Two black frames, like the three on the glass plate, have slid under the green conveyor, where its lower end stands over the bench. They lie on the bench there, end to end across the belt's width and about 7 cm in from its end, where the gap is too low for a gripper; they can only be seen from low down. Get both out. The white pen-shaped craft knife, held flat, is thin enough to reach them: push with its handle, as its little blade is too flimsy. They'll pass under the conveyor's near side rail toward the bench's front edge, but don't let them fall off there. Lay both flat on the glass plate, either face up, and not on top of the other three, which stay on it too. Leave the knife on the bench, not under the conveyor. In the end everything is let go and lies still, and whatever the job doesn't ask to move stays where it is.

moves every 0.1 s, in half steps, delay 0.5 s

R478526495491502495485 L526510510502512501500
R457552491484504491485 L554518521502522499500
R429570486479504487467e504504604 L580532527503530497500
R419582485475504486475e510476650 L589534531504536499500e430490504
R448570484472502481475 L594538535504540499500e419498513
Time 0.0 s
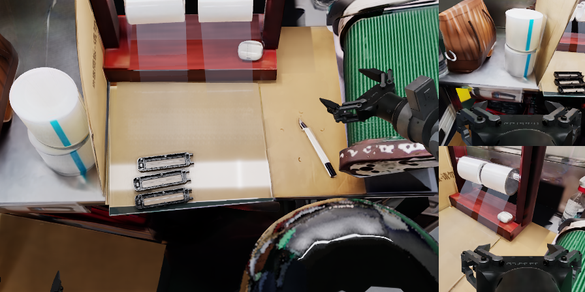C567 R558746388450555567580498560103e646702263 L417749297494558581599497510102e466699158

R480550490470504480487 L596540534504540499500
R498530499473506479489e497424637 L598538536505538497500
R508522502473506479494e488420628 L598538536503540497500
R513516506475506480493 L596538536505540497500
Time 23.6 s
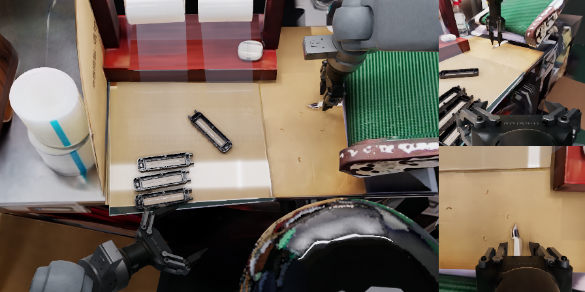C567 R559788398493600501496498600039e604645355 L489775323572546552558500419102e423723197

hold
hold
R499500496500500500462
R499500496500500500462
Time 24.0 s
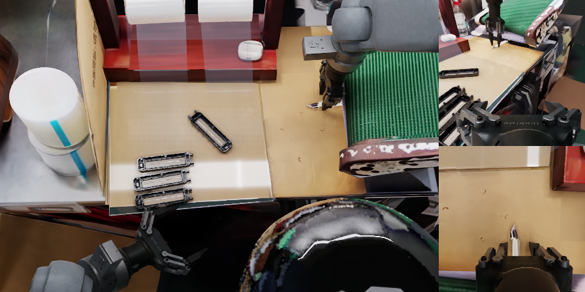C567 R559789399493600502496498600039e604646355 L489775323572546552558500419102e423723197

R501500496500500500473
R502498501500500500487
R500498500500500500487
R500498500500500500487
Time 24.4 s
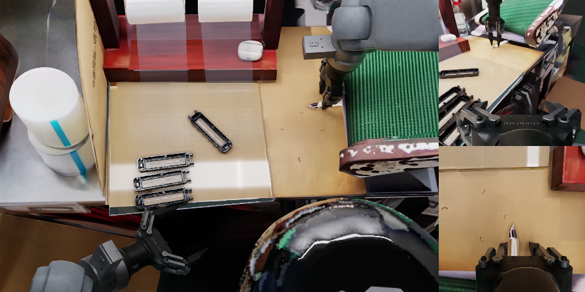C567 R559789399493600502496498600039e603646356 L489775323572546552558500419102e423723197

hold
hold
R501498482500504500490
R500496465498508499490
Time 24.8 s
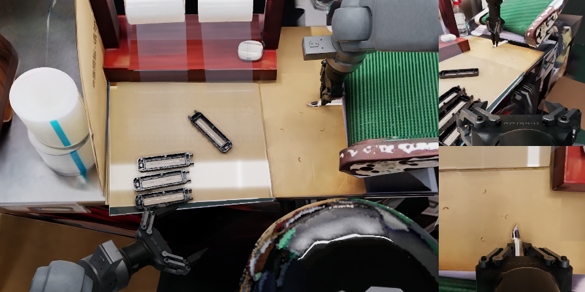C567 R559789399493600501495498600014e604646355 L489775323572546552558500419102e423723197

R498498447
R498500445
R500500439
R500500437e509482492
R499500437e504478493
R500500437
R500500439500502500490
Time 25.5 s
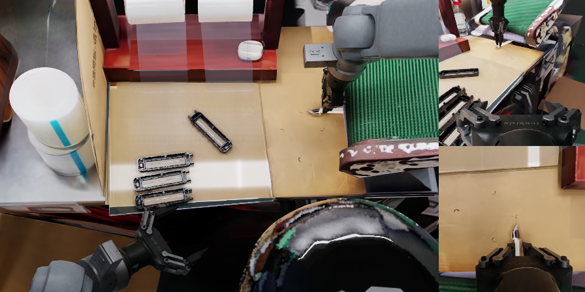C567 R559788392494600501499499600014e607644354 L489775323572546552558500419102e423723197

R499500441498506499490
R498500451e494484500
R497500468e482476505
R500498485
